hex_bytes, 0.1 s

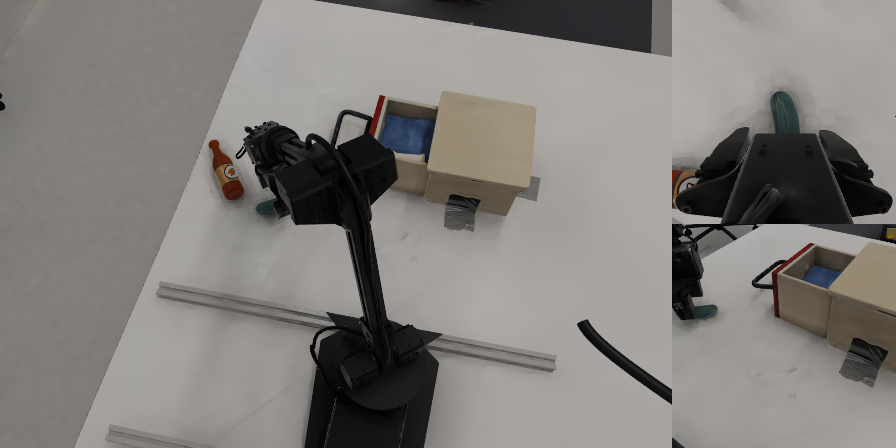R -95 832 472, 0 100 1, 46 1 -89, 55. Camera 867, 0 89 45, 100 0 0

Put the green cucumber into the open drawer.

7FE8008127F9800801016
